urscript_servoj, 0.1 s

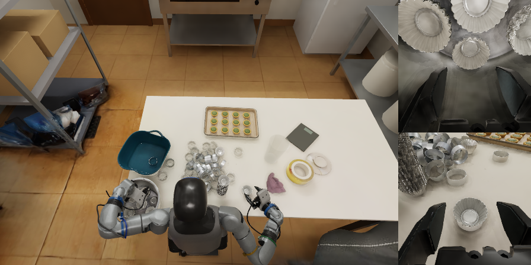R joints 40 -33 -36 -13 39 1 63, 155 -278 58, 81 47 -34, 50 -86 0, 62. L joints 103 89 93 -23 9 -19 -64, 153 319 62, 8 16 -98, -86 51 1, 58. Camera -193 -20 1123, 56 -1 -83, -3 -100 -1
servoj([0.6942, -0.5678, -0.6355, -0.2341, 0.6722, 0.0090, 1.0945]) # right
rq_move(61) # right
servoj([1.8062, 1.5581, 1.6207, -0.4099, 0.1548, -0.3244, -1.1225]) # left
rq_move(73) # left

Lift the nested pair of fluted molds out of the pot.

servoj([0.6612, -0.6244, -0.6095, -0.2613, 0.6555, 0.0561, 1.0745]) # right
rq_move(62) # right
servoj([1.8185, 1.5730, 1.5905, -0.4138, 0.1801, -0.2983, -1.0857]) # left
rq_move(67) # left
